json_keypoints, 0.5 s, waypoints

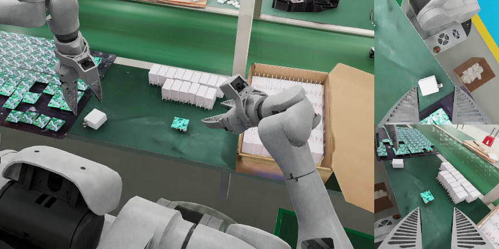R 536 -22 149, 41 61 -68, 90 -40 17, 65. L 463 351 116, 1 0 -100, -89 46 -1, 73. Camera -192 -234 949, 62 25 -75, 38 -93 0
{"right": {"points": [486.9, -94.8, 230.7, 497.3, -4.6, 141.4, 573.9, -39.1, 156.2]}, "left": {"points": [461.8, 351.3, 235.6, 421.5, 372.2, 115.2, 503.8, 329.5, 116.0]}}

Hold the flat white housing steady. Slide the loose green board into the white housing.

{"right": {"points": [545.4, -51.8, 204.9, 523.7, 30.6, 110.1, 608.7, 17.5, 118.5]}, "left": {"points": [472.1, 355.7, 223.5, 457.5, 399.4, 103.5, 500.6, 317.7, 104.0]}}
